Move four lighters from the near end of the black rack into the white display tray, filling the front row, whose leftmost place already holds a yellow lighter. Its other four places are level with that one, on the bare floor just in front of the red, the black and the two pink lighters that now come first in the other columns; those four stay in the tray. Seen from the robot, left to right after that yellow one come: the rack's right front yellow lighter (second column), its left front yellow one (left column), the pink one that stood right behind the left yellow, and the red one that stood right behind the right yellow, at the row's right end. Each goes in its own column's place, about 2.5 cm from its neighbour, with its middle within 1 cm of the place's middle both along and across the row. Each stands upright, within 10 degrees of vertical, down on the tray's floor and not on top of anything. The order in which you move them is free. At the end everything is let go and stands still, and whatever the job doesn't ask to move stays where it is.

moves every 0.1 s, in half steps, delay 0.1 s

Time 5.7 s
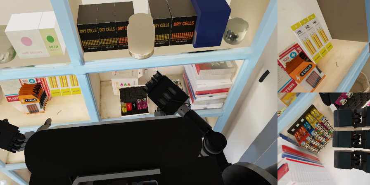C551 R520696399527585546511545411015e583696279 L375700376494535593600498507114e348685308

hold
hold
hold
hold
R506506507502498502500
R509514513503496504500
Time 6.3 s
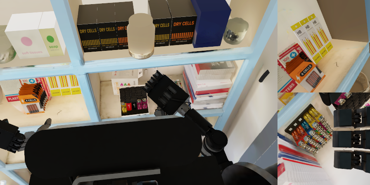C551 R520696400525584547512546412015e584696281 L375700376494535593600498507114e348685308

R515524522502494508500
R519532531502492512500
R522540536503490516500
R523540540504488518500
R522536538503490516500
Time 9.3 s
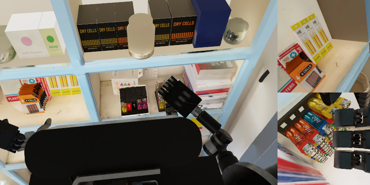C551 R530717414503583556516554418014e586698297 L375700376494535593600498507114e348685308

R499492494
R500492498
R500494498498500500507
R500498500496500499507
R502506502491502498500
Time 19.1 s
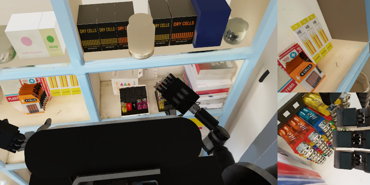C551 R528717418502584555515554417014e577695301 L375700376494535593600498507114e348685308

hold
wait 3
R501502496
R500502492
R500500490
R502500487
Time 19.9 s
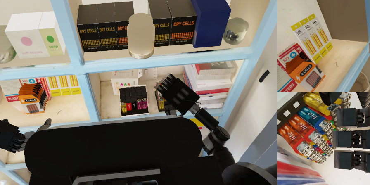C551 R528717418503583555515554417014e577695301 L375700376494535593600498507114e348685308

R500502492
hold
hold
hold
R501500494
R502500487
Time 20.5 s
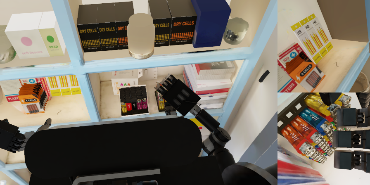C551 R529717416503583556515555418014e578696299 L375700376494535593600498507114e348685308

R502502487
R502502487
R502502487
R502500489
R501500494
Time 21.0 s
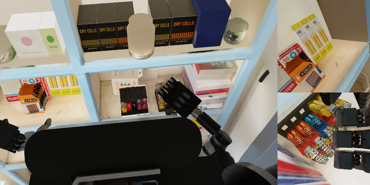C551 R529717413503583556515555418014e578696296 L375700376494535593600498507114e348685308

hold
hold
hold
R500496500
R500492502
R498492502
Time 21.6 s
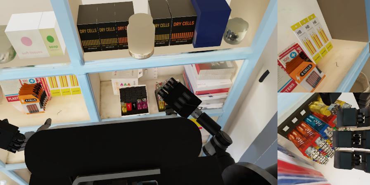C551 R529717413503583555515554417014e578696296 L375700376494535593600498507114e348685308

R498492500
R500496500498500500508
R500500500496500501508
R500502502489502498500
R503502504485502497500
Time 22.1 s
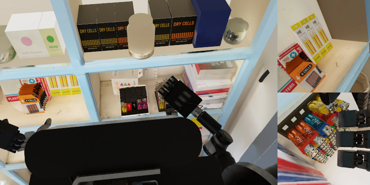C551 R529716413503585553515552416022e578696296 L375700376494535593600498507114e348685308

R502508502491502498500
R500512500
R498506500
hold
hold
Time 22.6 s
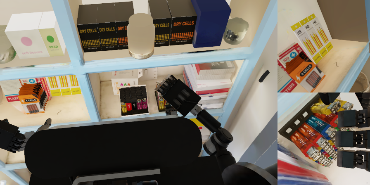C551 R529718413504588548514547413022e577696295 L375700376494535593600498507114e348685308

hold
R500504498
R500508498
R500504498
hold
hold
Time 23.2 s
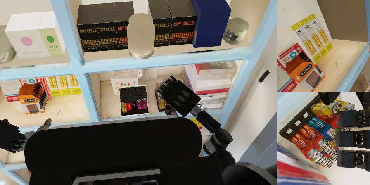C551 R529719413504588548514547413022e577695295 L375700376494535593600498507114e348685308

hold
R500500500500498500488
R500500500500498500488
hold
hold
hold
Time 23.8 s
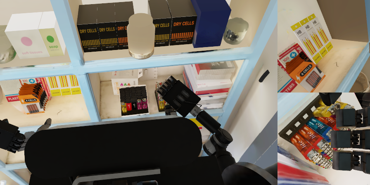C551 R529719412504588548515547413009e577696295 L375700376494535593600498507114e348685308

hold
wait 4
R500494498
R502488498
R503480487
R503472477
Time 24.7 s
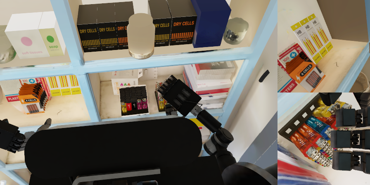C551 R530717412504588548515547413009e578695294 L375700376494535593600498507114e348685308

R504476471
R502484469
R489490476498500500500
R478492482
R459494488498500498500
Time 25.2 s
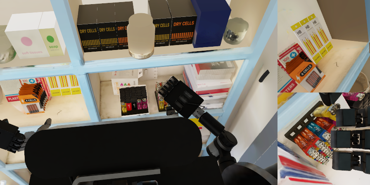C551 R529712405504588547515546413009e577695287 L375700376494535593600498507114e348685308

R443498493496500499500
R426498497494500499500e482496502
R414498499e481496506
R406502501496498499500
R398502498492498500500
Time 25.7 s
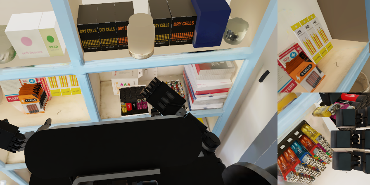C551 R510712403505590543516542411009e571693286 L375700376494535593600498507114e348685308

R408502498
R420502500496500501500e477492517
R437502501e491500518
R453504501496500501500
R467502501
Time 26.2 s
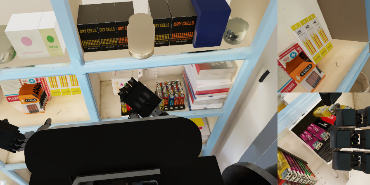C551 R489713403505592540517538409009e563690290 L375700376494535593600498507114e348685308

R480500500
R492500500e506504507
Re509506506
hold
hold
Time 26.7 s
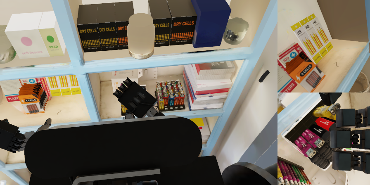C551 R485713403504592539517537409009e561689291 L375700376494535593600498507114e348685308

hold
R500504508
R500510518498504498500
R500516518
R497518515
R497514513e508506519
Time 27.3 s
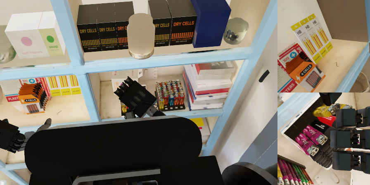C551 R485716406506592538515536408009e561689294 L375700376494535593600498507114e348685308

R498508511e509506516
R499506504
R496504503
R500502500500500500511
R502498500500500500511
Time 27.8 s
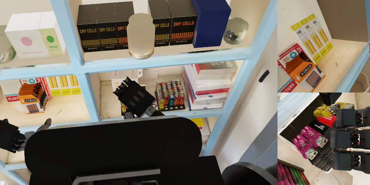C551 R484718408506592538515537408013e561689297 L375700376494535593600498507114e348685308

R502494502
R501492506502500500500
R498492513
R498492519502498502500
R498494521
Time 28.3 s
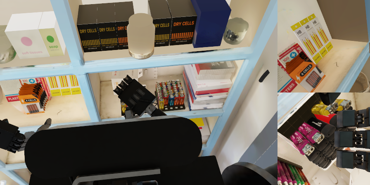C551 R484716410506592539515537409019e561689298 L375700376494535593600498507114e348685308

R498496519
R498496513
R499498506
hold
hold
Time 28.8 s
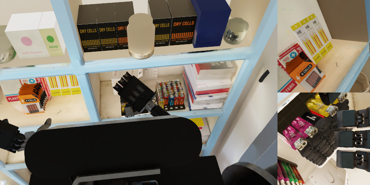C551 R484716413505592539516538409019e561689301 L375700376494535593600498507114e348685308

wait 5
R504492497
R507484493502500500500
R526484489505500497494
R542486485507500496494
R560494492509500494500
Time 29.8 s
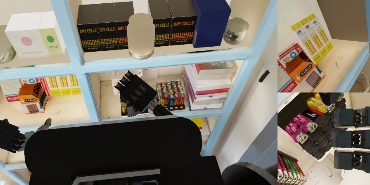C551 R487712412505591542516541410013e564691299 L375700376494535593600498507114e348685308

R571500498509498494500
R578502502509498494500
R581502506511500496500
R579502506511500496500
R575502505509498496500
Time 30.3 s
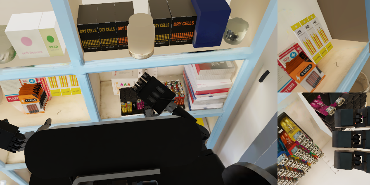C551 R507711412509586550519548414014e577696296 L375700376494535593600498507114e348685308

R565502509507498494500
R557504511505500495500
R539504510505500497500
R522504508
R511500504
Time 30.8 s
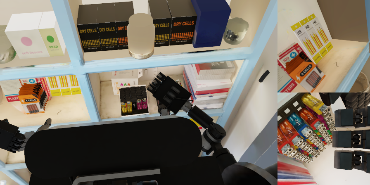C551 R522711415512582555521553417014e586698297 L375700376494535593600498507114e348685308

hold
hold
hold
R499508504502500500500
R500516508
R500520508
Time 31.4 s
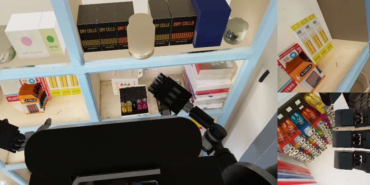C551 R522714415512582556521553418014e587698298 L375700376494535593600498507114e348685308

R498522511
R500518508
R501514504e480496504
R498508500e480494500
R498504498
